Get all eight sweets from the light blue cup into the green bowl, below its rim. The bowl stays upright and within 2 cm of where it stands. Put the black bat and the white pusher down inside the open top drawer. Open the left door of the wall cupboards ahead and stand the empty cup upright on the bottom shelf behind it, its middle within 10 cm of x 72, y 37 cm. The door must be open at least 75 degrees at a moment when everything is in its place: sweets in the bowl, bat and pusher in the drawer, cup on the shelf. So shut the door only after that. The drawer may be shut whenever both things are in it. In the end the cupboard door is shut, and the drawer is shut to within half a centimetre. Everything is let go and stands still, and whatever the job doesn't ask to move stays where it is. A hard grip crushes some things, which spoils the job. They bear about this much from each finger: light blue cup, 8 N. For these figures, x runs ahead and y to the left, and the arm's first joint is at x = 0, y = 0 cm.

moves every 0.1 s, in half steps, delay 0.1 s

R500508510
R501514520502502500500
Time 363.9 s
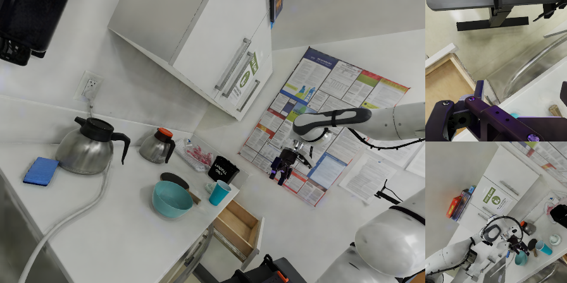C509 R609534441503596472415488449089e643432352

R504530544504506499500
R505544566506508501500
R506544568506508501500
R505546576506508501500
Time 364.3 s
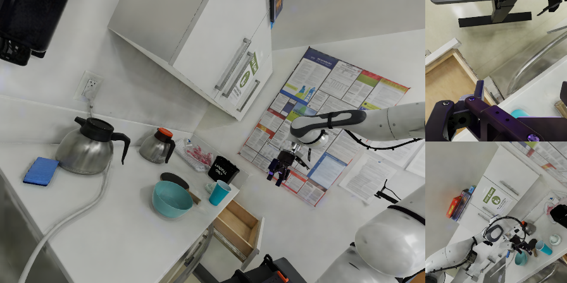C509 R610539446502597475414489451089e642432355

R502548583506510501500
R503550589506510501500
R502554595507510503500
R501556597507510503500
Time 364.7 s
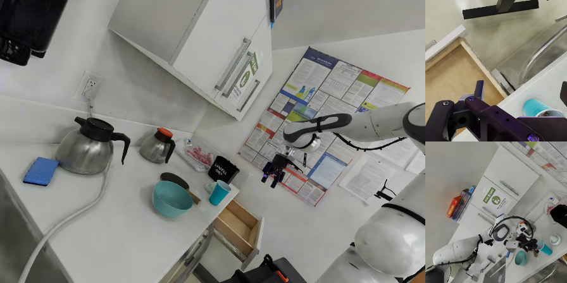C509 R610546455502598479411492454089e637434363

R499556598507510503500
R494556596509510503500
R489558597509510503500
R484558596509510503500
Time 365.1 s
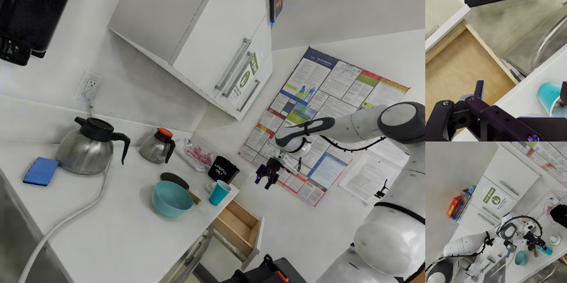C509 R610555467501599483409494459089e632437373

R474558594509510503500
R467558591510512500500
R461556590510514500500
R450554584510514500500
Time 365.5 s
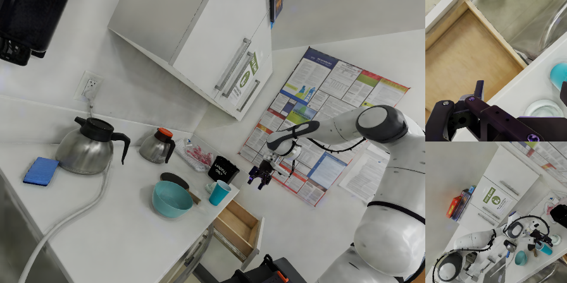C509 R607563479500599488407496463089e626442382

R439552580511516502500
R432550577511516502500
R425548570513516502500
R420546565513516502500
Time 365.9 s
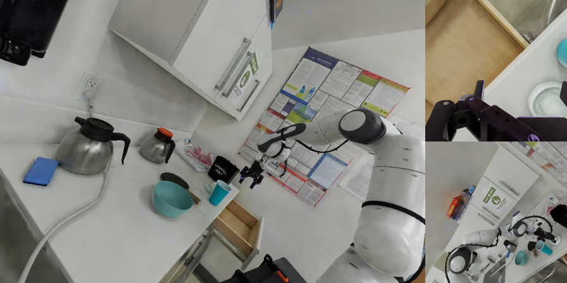C509 R599571489499600494405497468089e620448390

R415544561513516502500
R412540556511518502500
R409538550511518502500
R411534548511516502500
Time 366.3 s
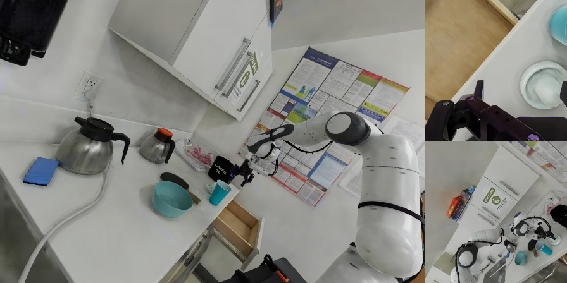C509 R588577495499600500403499474089e614454395

R432524538508512501500
R441520533506512501500
R448516529506510501500
R452514529507510503500
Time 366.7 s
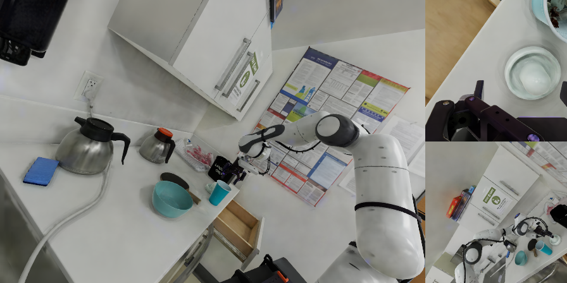C509 R577582499500600504402500478089e609459397

R456514526507508503500
R461512523504508501500
R467510520502508502500
R477506518502506502500
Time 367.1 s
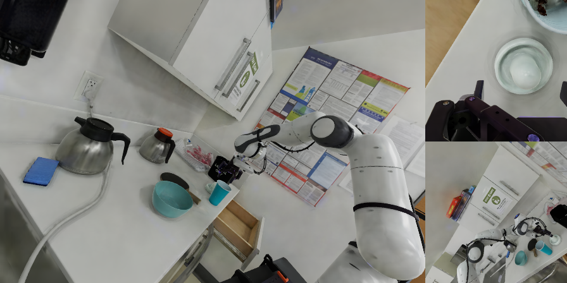C509 R572583501500600506402501481089e606461398

R479506518502506502500
R480506516502506502500
R476506516502506502500
R474506515502506502500
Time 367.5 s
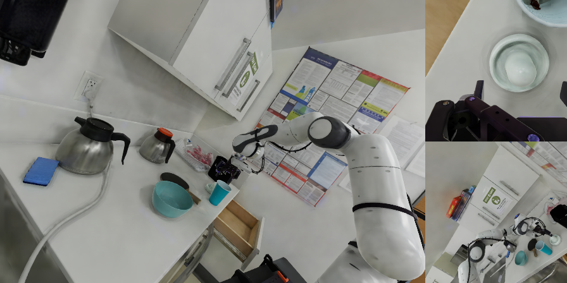C509 R569584502500600507402501482089e605463399

R478504514502506502500
R484504513
R490502512
R494500513
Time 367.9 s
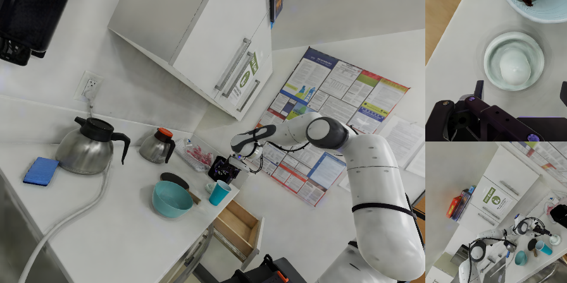C509 R567585502500600507401501483089e604464399

R496500511
R496500511
R496500511
R497502509
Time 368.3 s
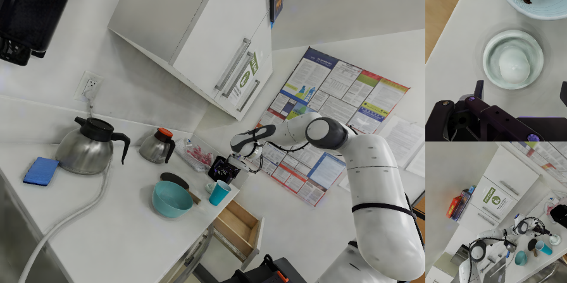C509 R567585503500600508401501484089e604464399

R499502506
hold
hold
hold
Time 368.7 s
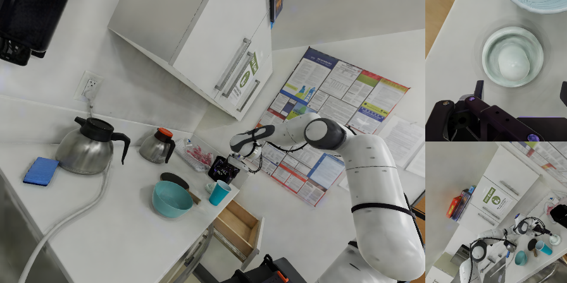C509 R566585504499600508401501485089e603465400

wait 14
R501510496
R501520496
R503544493
R503566491
R503572493
R502570498
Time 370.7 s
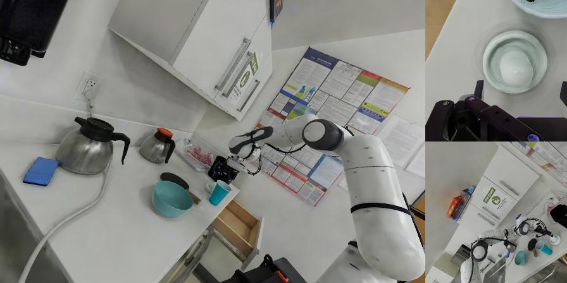C509 R567590503500600507401501486089e603467401

R498560500
R496550503
R495540505
R495532505
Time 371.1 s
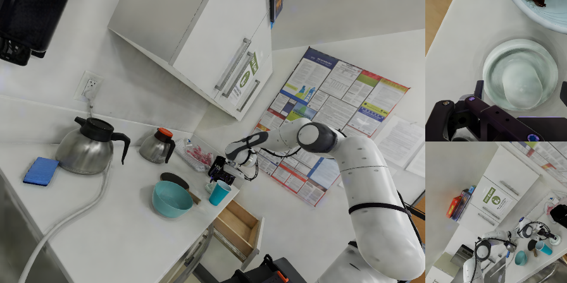C509 R568598502500600507401501486089e601471403

R495522507503496504491
R493514507503496504491
R493508507503496504493
R493506507
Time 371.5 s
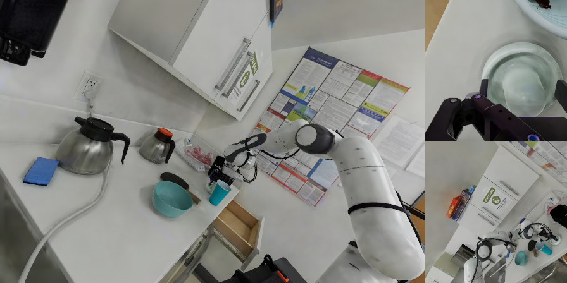C509 R568601502500600507401501486080e601472404

R495506507
R495506507
R497506507
R497506505
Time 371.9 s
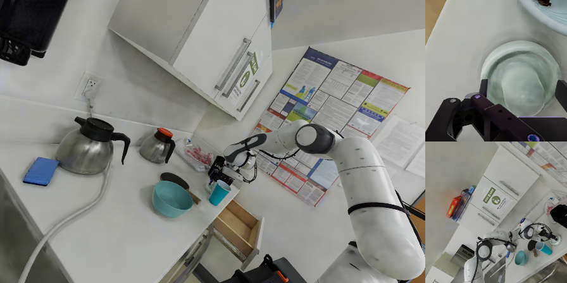C509 R567601502499600508401500485080e601472404

R498504502
hold
R498500502500500500491
R498498502500500500491
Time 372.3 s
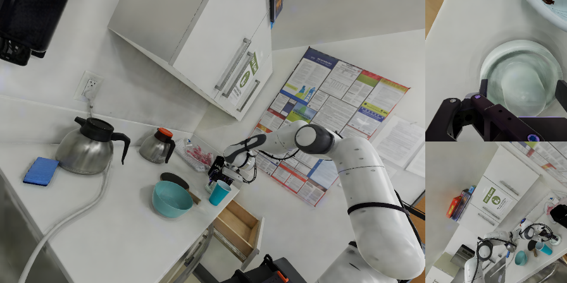C509 R567602502499600508401500485080e601473404

R500498500500500500492
hold
hold
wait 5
R502500498500500498460
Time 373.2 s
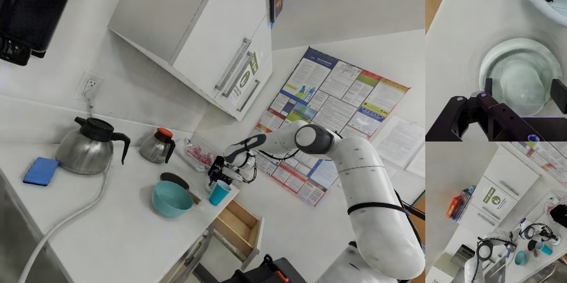C509 R567602503498600508401500484071e601473404

R502500498500500498460
R502500498500500498460
R502500498500500498460
R502500498500500498460
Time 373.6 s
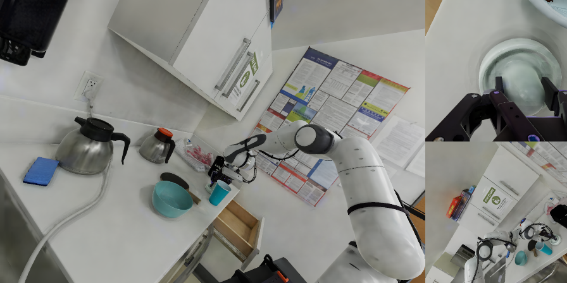C509 R567602503498600508401500484049e601473404

R502500498500500498460
R502500498500500498460
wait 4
R506490501
R513480504
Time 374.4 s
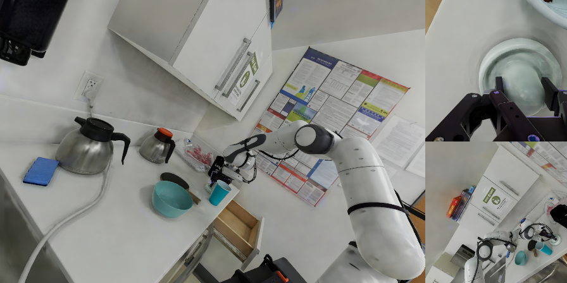C509 R567602503499600508401500484049e601473404

R527448514
R540418521
R551392528
R556380529
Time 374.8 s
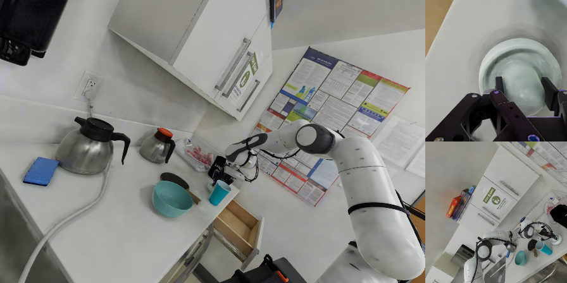C509 R570598505500600509401501485049e602471404

R548398522
R539420515
R523452506
R510474500
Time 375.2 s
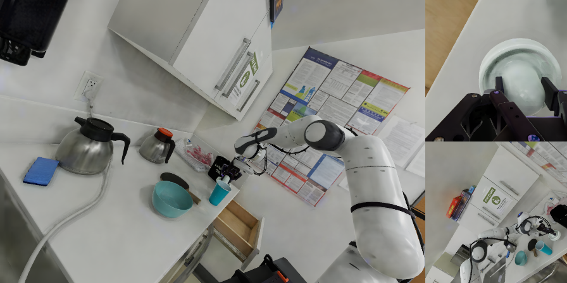C509 R577584509500600509401501486049e606465402

R504486497
R504488497
R504488497
R504488497
R502488498
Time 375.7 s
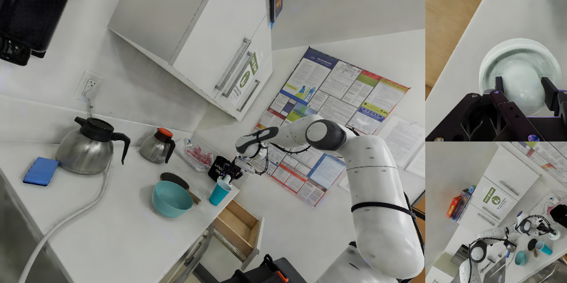C509 R578583509500600508401501485049e607464402

R502488498
R502492498
R502496498
R499500496
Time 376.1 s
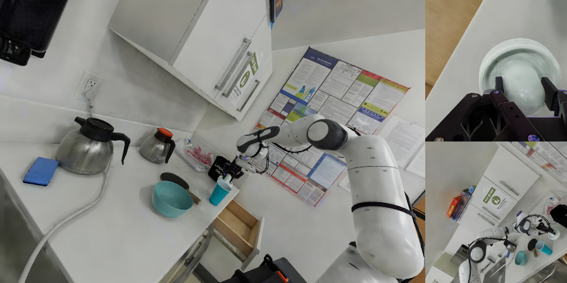C509 R578582509500600508401501484049e608464401

R499502496
R499502496
hold
hold
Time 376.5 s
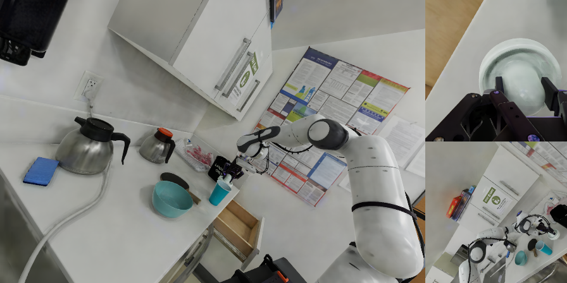C509 R578582509499600508401500484049e608463401

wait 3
R511504496502496500490
R523508490502492500490
R547516480502486502490
R568522472502480502490
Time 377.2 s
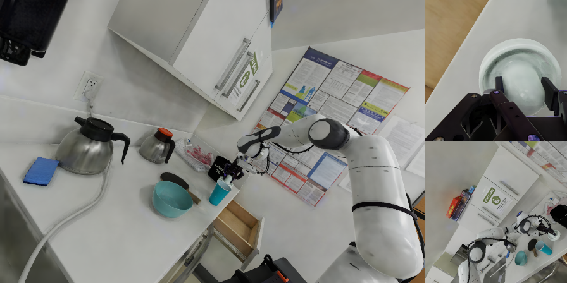C509 R580582507500600507402501482049e609462401

R572522469502478502490
R575524465503476504490
R574522461503474504490
R576522458505474503490
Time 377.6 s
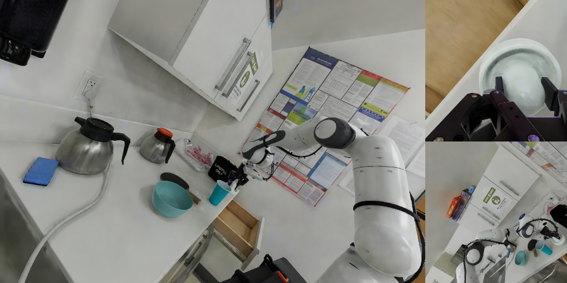C509 R591587503499600506404501471049e613459400

R557516468505480503490
R559516467505480503490
R561516465505478503490
R571520463505476503490
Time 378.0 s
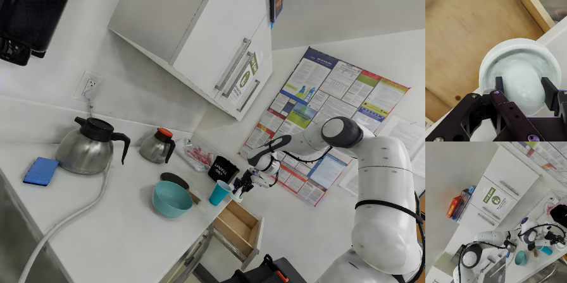C509 R601590497498600506409501460049e618456399

R558514472503482504490
R560518471503480504490
R562520473505476503490
R570526470505472503490
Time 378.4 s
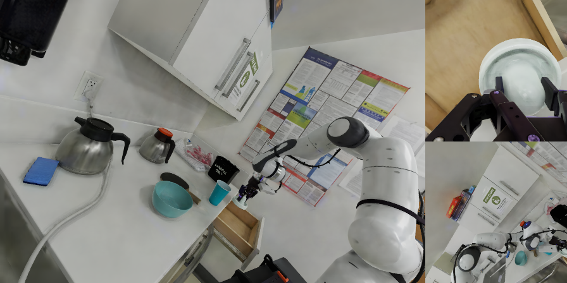C509 R611593491498600505414500449049e623454399

R555520476505480503490
R547534480505474505490
R540548483505466505490
R519568495505456505490
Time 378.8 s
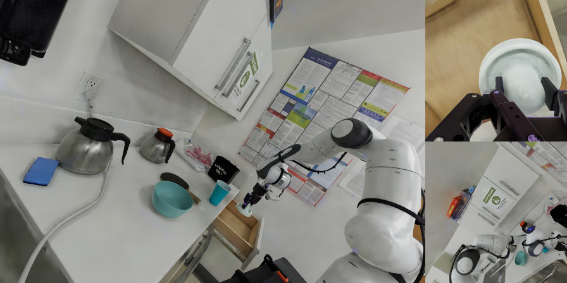C509 R620598486496600504423500436049e628454400

R503586506505452503490
R485602519505458503490
R475612529504462501490
R474606537504470501490
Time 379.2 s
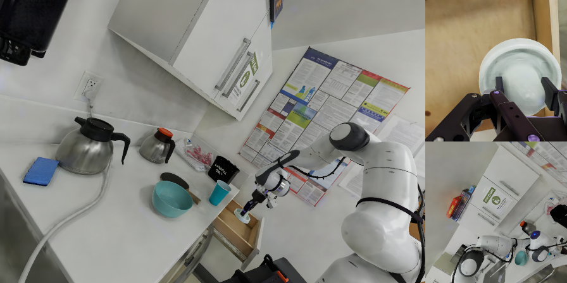C509 R621607483494600503440499420049e631457404

R479608542504480501490
R483610544504488501490
R489604542504492501490
R493602540504496501490
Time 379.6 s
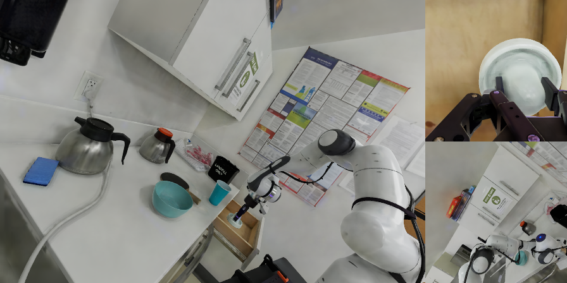C509 R616620484493600502450498413049e630466411

R494596538
R496586535
R500568533506502499490
R501560530506502499490
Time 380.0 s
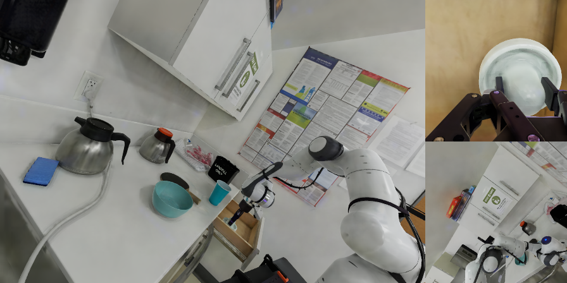C509 R614631485492600502452498412049e629475417

R505552528506502499490
R504548526
R504546524
R506544521
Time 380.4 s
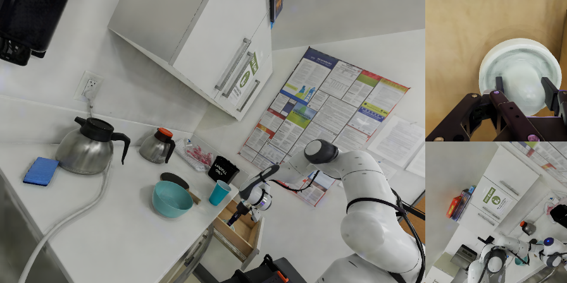C509 R614636486492600502452498412049e629479419

R506544521
R506544521
R506540521
R506534521
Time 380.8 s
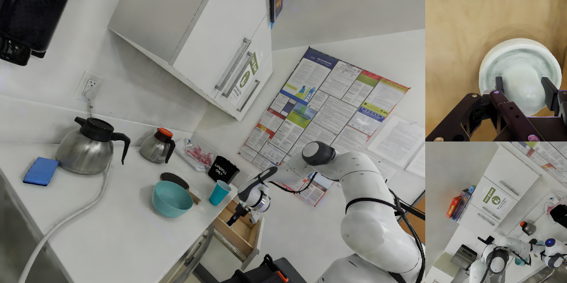C509 R614639487492600502452498412049e629482420

R507530519
R507524519
R507522519
R507522519
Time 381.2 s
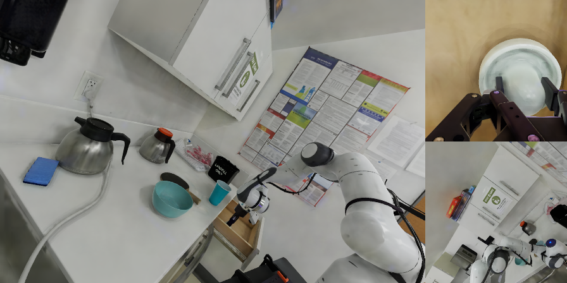C509 R614640487492600502452499412049e629483420

R507522517
R507522515
R506516509
R505510507
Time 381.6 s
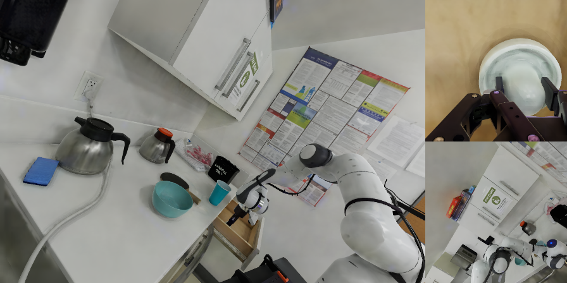C509 R614642488493600504452500412049e629485421

R503502504
hold
hold
hold
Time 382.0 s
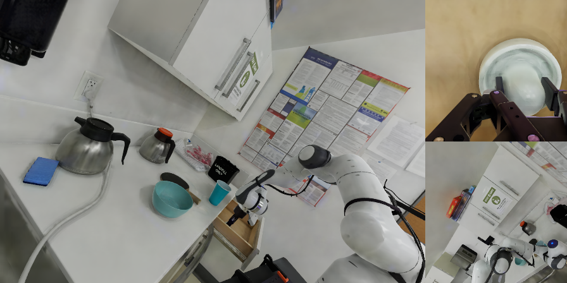C509 R615643489493600505451500413049e629486422

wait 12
R502498498500500500514
R502498498500500500512
R502498498500500500512
R500498498500500500506
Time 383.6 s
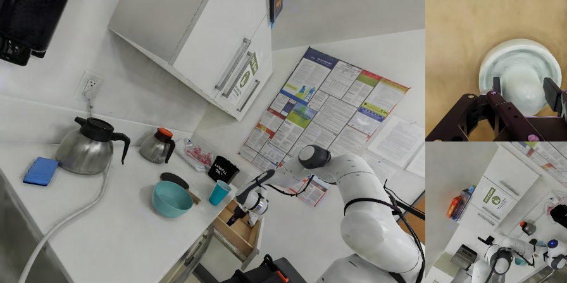C509 R615643489493600505451500413058e629486422

R498498500
R496496501
R496496501
R496496501
R496496501
R496496501
hold
R500484500
R502470500
R506432497
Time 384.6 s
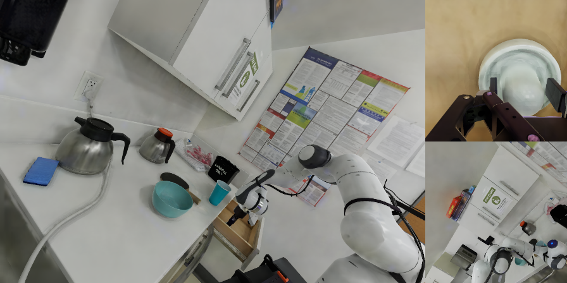C509 R615642489493600505452501413061e629485421

R509396494
R515362491
R518340485
R520330474492500499500
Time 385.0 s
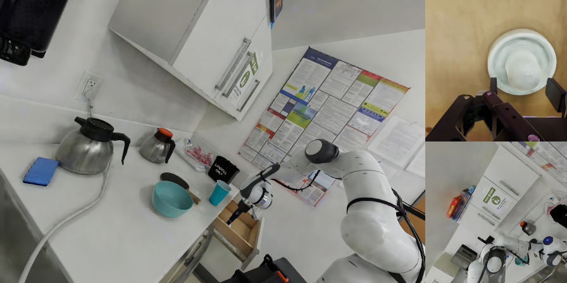C509 R615633491492599507452503413061e629479418

R518328466492500499500
R512338441491500497500
R504350418491500497500
R494386397493500495509
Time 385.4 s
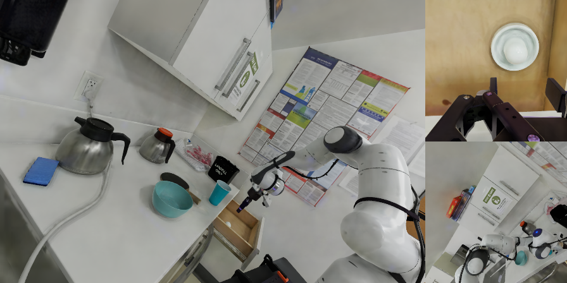C509 R616605490492599507452502412061e631459406

R489416388493502495509
R486438387493502493507
R493460412493502493500
R492466416495502493500
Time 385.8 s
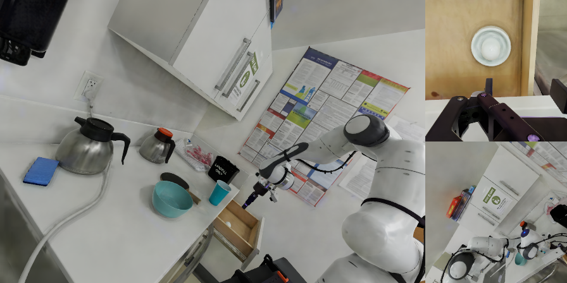C509 R613593477492600505453501412070e631447392

R491468414495502495500
R488468407495504495500
R491472426497504494500
R489468425497504494500
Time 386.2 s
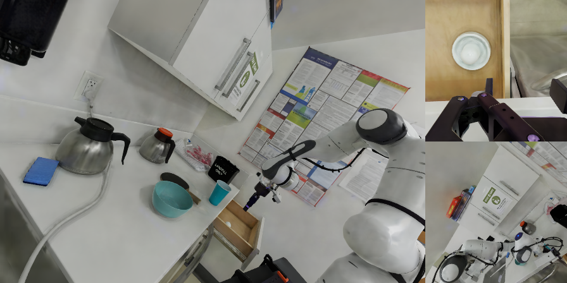C509 R610590465494600503454500411070e631442384

R487466423499502494500
R485464415499502494500
R490468431
R486466429
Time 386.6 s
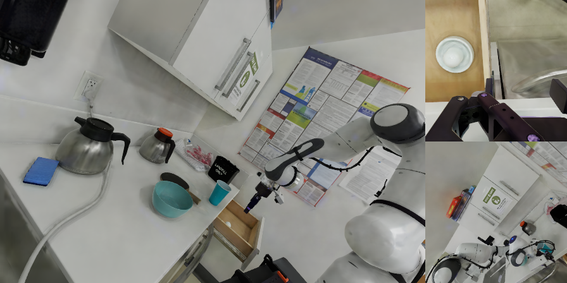C509 R608587455495600502454500411070e631439377

R481466426
R475464417499504494500
R480468432
R469468436
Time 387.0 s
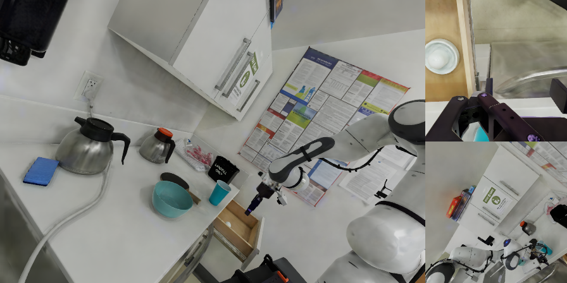C509 R604584442496600502455500411070e633435367

R459468438497502494500
R446468434497502494500
R457472449497502494500
R447476465
